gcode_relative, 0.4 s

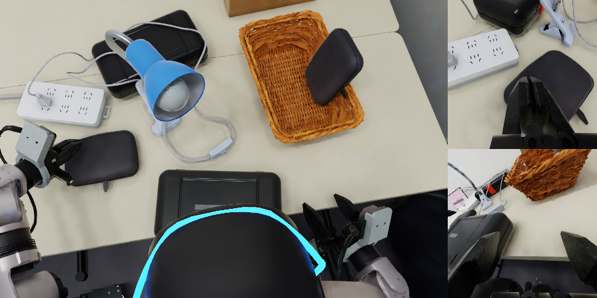R 159 -192 56, 90 33 -29, 18 -88 -43, 81. L 337 277 62, 65 -49 -58, -59 -80 1, 4. Camera 72 10 689, 33 -4 -94, -12 -99 0

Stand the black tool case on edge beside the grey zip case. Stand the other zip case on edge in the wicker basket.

T1 G91 G1 X-57.9 Y10.5 Z-25.0 A16.6 B4.8 C6.4 S81.8
T2 G91 G1 X0.3 Y0.4 Z-1.8 A0.0 B0.0 C0.0 S3.3
